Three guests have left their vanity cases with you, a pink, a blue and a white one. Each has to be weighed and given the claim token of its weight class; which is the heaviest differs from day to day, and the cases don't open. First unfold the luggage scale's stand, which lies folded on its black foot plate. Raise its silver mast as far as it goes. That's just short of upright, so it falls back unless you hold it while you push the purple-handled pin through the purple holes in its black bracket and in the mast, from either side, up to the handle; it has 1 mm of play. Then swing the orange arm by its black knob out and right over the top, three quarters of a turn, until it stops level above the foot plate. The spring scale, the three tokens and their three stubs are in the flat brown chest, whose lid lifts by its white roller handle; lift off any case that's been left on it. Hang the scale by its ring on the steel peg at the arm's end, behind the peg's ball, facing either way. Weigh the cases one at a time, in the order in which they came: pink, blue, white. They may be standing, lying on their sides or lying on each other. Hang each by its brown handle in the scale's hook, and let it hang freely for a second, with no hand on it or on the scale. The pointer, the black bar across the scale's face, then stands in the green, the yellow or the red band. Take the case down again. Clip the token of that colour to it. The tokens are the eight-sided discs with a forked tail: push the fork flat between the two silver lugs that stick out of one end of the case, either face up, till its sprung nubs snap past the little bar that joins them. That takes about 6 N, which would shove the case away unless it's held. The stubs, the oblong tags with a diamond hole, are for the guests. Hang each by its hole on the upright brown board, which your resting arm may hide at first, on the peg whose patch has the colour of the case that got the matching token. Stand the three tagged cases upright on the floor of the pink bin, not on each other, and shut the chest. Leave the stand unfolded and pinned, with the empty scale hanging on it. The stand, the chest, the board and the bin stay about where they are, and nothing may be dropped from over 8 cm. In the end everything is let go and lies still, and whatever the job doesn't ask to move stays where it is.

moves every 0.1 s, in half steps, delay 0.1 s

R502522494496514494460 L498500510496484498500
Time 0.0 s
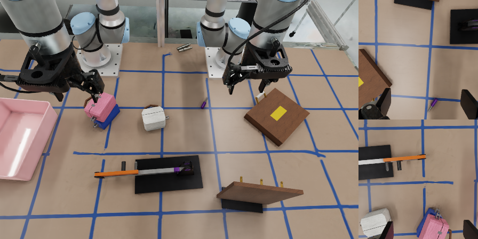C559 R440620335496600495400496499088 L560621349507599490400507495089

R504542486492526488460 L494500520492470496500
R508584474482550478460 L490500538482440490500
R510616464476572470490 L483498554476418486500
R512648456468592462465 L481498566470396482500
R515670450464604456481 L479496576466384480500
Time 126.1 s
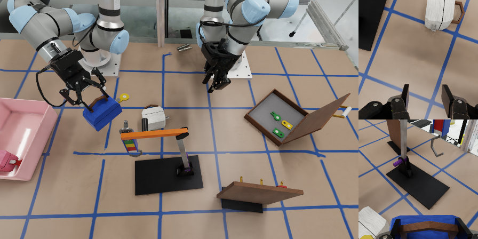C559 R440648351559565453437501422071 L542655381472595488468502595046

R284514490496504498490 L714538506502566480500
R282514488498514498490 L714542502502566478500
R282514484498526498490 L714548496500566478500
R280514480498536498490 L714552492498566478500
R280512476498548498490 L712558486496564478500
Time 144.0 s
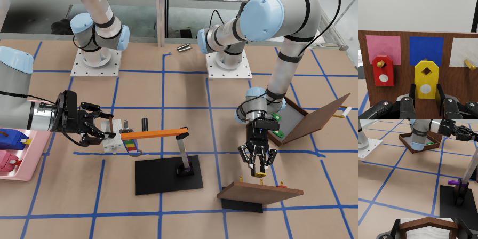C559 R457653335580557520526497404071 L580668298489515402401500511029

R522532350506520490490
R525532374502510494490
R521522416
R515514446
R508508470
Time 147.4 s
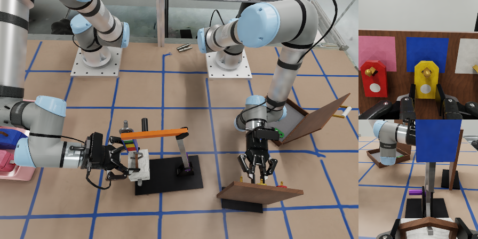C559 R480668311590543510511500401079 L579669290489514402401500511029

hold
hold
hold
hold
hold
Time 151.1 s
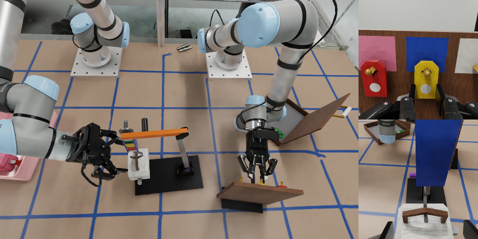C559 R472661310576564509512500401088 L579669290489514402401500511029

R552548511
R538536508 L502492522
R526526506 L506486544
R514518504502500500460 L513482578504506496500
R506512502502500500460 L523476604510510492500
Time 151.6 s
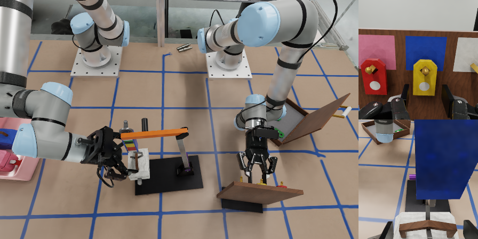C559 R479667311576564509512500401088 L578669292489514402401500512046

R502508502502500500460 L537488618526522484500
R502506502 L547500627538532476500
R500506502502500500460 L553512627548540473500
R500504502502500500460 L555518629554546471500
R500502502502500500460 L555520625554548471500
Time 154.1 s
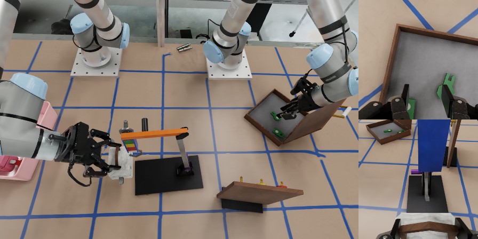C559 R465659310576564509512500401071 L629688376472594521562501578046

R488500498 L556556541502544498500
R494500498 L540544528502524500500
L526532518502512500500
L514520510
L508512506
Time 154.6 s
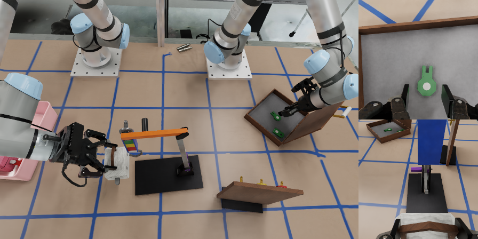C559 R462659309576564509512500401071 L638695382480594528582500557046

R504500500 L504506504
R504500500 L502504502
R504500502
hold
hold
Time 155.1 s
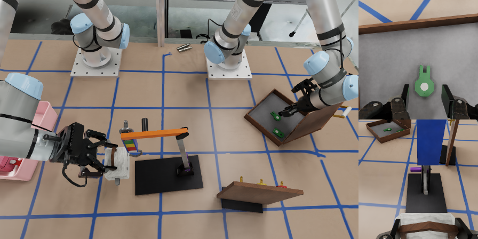C559 R462659309576564509511500401071 L638696382480594529583500556046

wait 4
R496498522 L498516504
R494496544 L496534508
R489492586 L496548508
R485488622 L496558508
R488482656500496500490 L498560506
R494478678500490500490 L498558504
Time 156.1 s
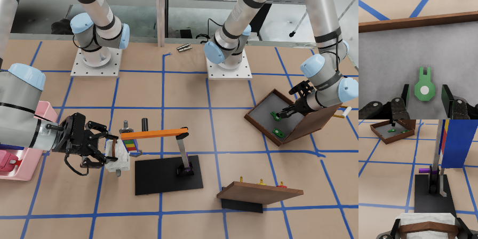C559 R462658318576564509512500401071 L638701383480594529583500556046

R512470690500480500490 L498550502
R530464696500472500490 L500542502
R550456695500462500490 L500530502
R564452693500454500490 L500518500
R574448691500448500490 L500510500
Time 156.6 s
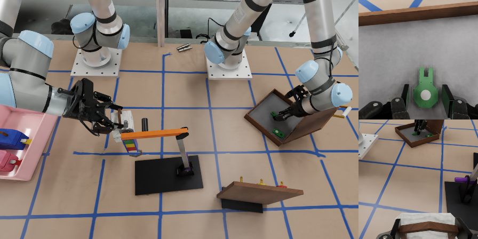C559 R463654343575564515520500402071 L638708384480594529583500556046

R578444689500444500490 L500506500
R576446677500446500490 L500504500500500500460
R572450665500450500490 L500502500500500500460
R563458629500458500490 L500500500500500500460
R555466595500468500490
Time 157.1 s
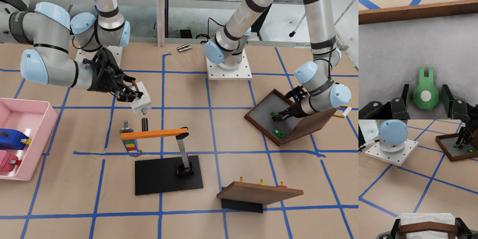C559 R476645373568564537548500412071 L638709384480594529583500556042

R550478545500478500490 L500500500500500500462
R546484504500486500490 L500500500500500500467
R532492488500492500490 L496476504500500500467
R522496484 L494454508500500500467
R512498488 L480416508
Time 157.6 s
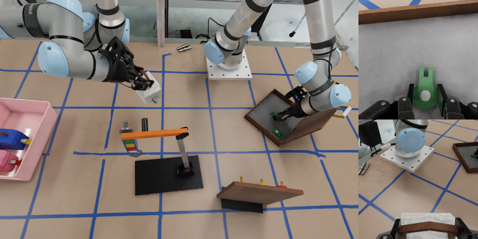C559 R483642380563564544557500418071 L637709384480594529583500556033

R506500492 L468386508
R504500496 L432378491
L396378475498500498490
L364386461
L343394448
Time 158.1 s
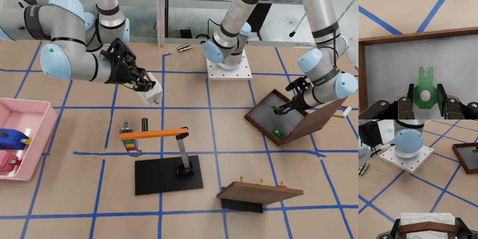C559 R484641379563564545558500418071 L630694384480594529583500557033

L329398442496500498490
L323402440
L319402438
L317404438
L315406438496500498490
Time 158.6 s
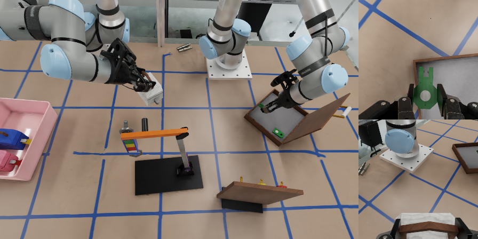C559 R484641379563564545558500418071 L608681376481594528583500557033

L313408438
L311414438
L307420438
L305430440
L301440440
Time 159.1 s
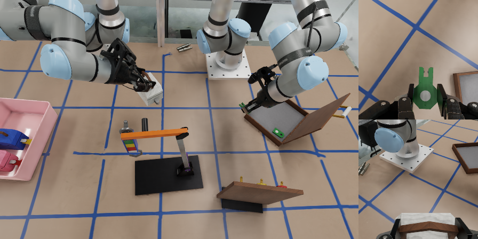C559 R484641379563564545558500418071 L578666366482595526583500557033

L299450442500498500490
L295458442
L293468444502498502490
L291476446
L291482448
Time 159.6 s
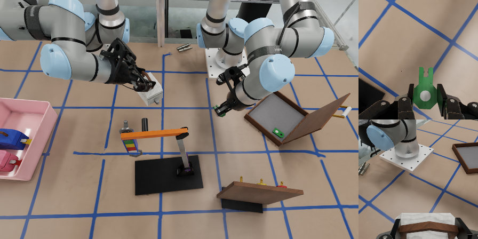C559 R484641379563564545558500418071 L548659356482595526582500557033

L291486448
L295490450502498502490
L299492452
L320494478
L342496504
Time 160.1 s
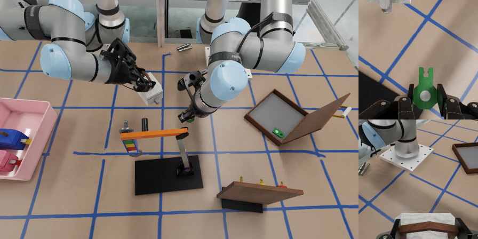C559 R484641379563564545558500418071 L517657348481594527582500558033

L376496529
L405498547
L438498541
L462498530
L478496520
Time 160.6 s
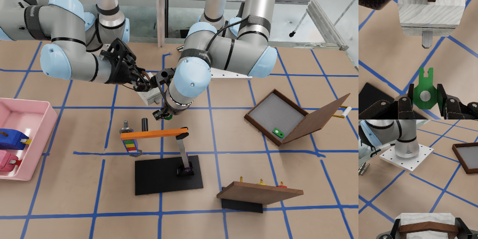C559 R484641379563564545558500418071 L500657352481594528582500558033

L488496510
L494496506
L496496504
L498496502
L498496500
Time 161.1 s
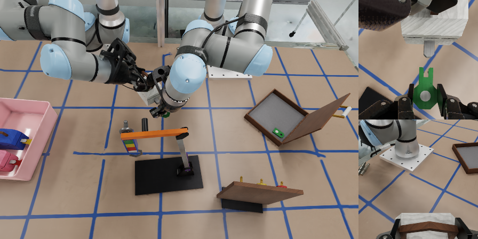C559 R484641379563564545558500418071 L498657353481594527581500558033

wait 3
L500500504504500502490
L500502512506500504490
L502504510506500504490
L502504508506500504490
L500504512
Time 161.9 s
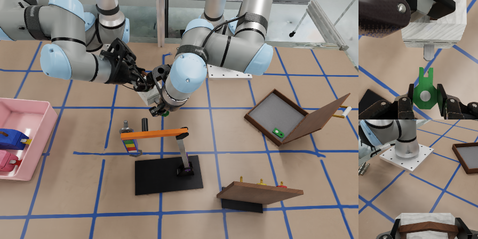C559 R484641379563564545558500418071 L497657354479594529582500558033

L496502514
L492502518
L490502520
L490502518
L492502512
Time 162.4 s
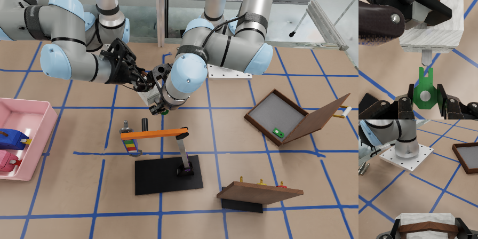C559 R484641379563564545558500418071 L497657356478593530582500558033

L496502508
L498502504
L498502504
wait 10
L502502498
L506500492500500502490
L510502486
L512504482
L512506482
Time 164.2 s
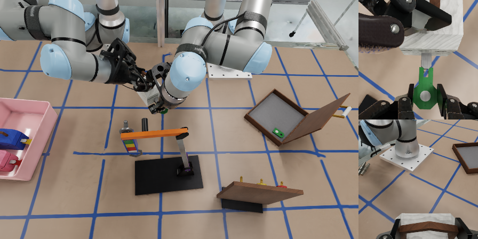C559 R484641379563564545558500418071 L496656357478593530581501558033

L510508488
L506506492
L504506496
L502504496
L502504498
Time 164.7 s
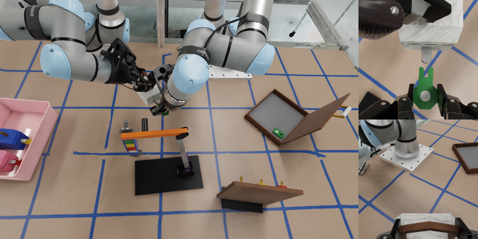C559 R484641379563564545558500418071 L497657355477593530581501558033

L502504498
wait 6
L498500502
L494500508
L492500512
L488500516
L486498520
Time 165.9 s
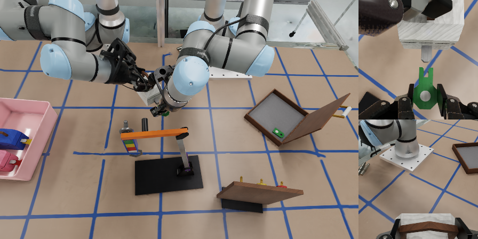C559 R484641379563564545558500418071 L497657355478593530581501558033

L488496516
L492496512
L494496508
L496498504
L498498502
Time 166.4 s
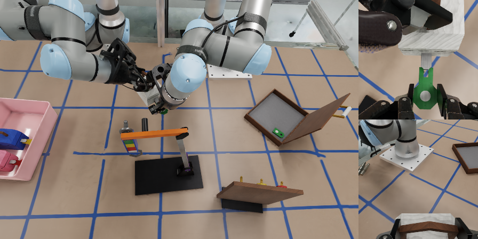C559 R484641379563564545558500418071 L496657357478593530581501558033

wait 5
L496500504
L494500508
L490498514
L488498516
L490498514
L492500510
L496500506
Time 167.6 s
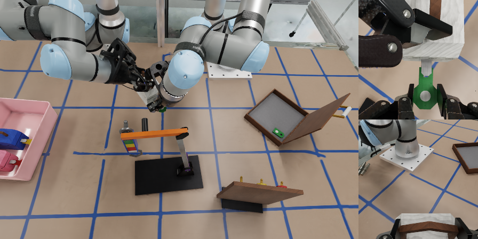C559 R484641379563564545558500418071 L494657359478593530581501558033

hold
hold
hold
L500500500498500500514
L500500500498500500513
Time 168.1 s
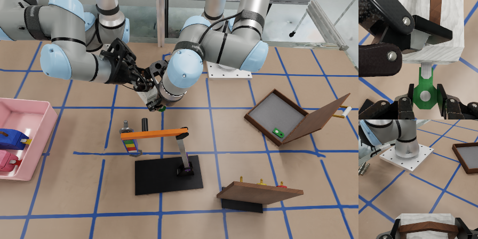C559 R484641379563564545558500418071 L494657360477593530581501558033

L500500500500500500513
L500500500500500500513
L500500500500500500513
hold
hold
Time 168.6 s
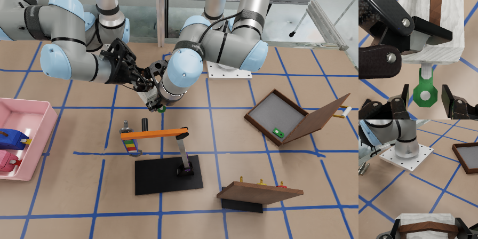C559 R484641379563564545558500418071 L494657360477593529581502558046

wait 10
R486500516 L512486484
R472500532 L524472466
R446502525500512500490 L552464457500486498500
R426506513500524500490 L579464453500474496500
R392510485500542500490 L618478469500444494500
R364516459500558500490 L652490490500418490500
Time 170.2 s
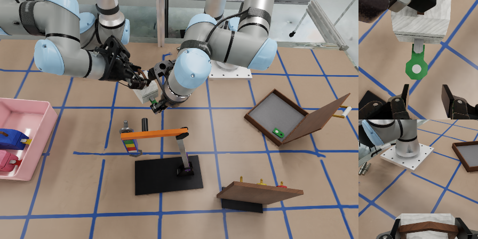C559 R479642381565564542554500416071 L499653356477593528579501562046

R341520440500570500490 L680504508500394488500
R325522428500578500490 L698514520500378486500
R315524422500582500490 L708518526498370486500
R311524418500584500490 L714522530498366486500
R307524418500586498490 L716524530498364486500
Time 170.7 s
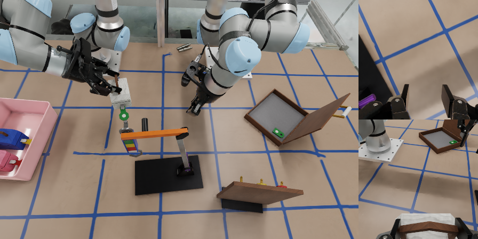C559 R455644372575564517522500402071 L525653356471595514536497593046

R305524418500588498490 L718526532500360486500
R301522424500590498490 L718532532500354486500
R299522430500592500490 L718536532502350486500
R295520442500596500490 L712544532502344488500
R293520452500600500490 L708550532504340490500
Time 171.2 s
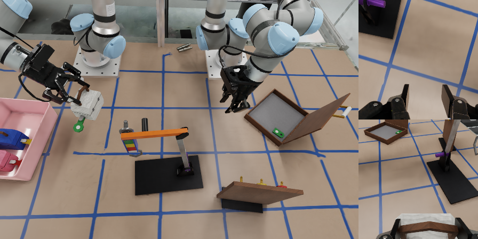C559 R429648361576563485481500402071 L555657360475597495471497596046

R288518466500604500490 L698558530504338492500
R286516478500608500490 L690564530504336494500
R284514494498610500490 L678570528504334496500
R284512508498612500490 L670574528504334496500
R284512520498614500490 L662578528504334498500
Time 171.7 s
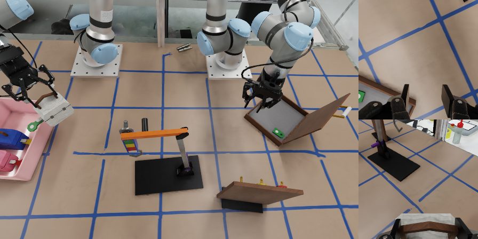C559 R397650354557564449433500426071 L585665364490598483409498542046

R286510528498616500490 L658582528504334498500
R294514532498612502490 L650584526504340500500
R304516534498608502490 L646586524502348500500
R340544530498588502490 L638596511502378500500
R376570525498570500490 L634606499502408500500
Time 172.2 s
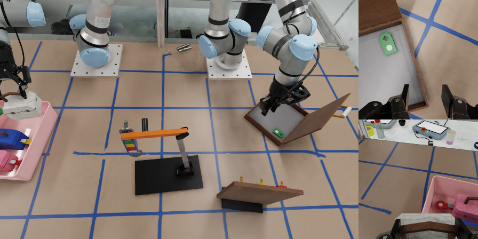C559 R362653358514564424402499480071 L610678368508598484412499453046

R420602517498546500490 L612602491502442500500
R454624512500528500490 L594592487500466500500
R478638508500516500490 L564568491500482500500
R492644504500508500490 L540544494500490500500
R500628504 L522526498
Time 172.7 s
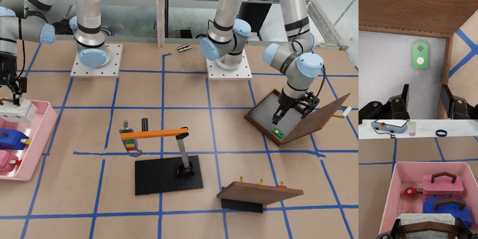C559 R349666360496563423400498504071 L625691367512599488431500428046

R504610502 L512514500
R504586502 L506508500
R504568502 L504504500
R504546500
R504530500
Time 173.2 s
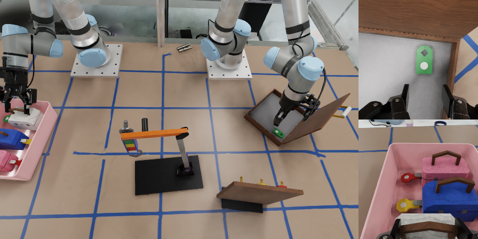C559 R349684360494563423400498506071 L628694367512599488432500427046

R502516500500500500518
R502508500500500500518
R502504500500500500518
R502502502500500500518
R502502502500500500517
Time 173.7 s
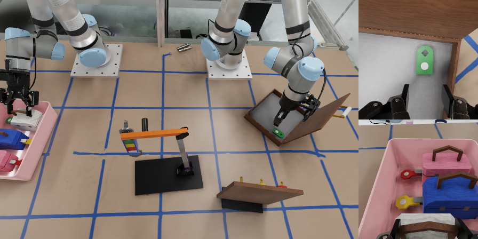C559 R349686360494563423400498506079 L628694367512599488432500426046

hold
hold
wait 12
R500480510
R502460524
R502430536506500500500
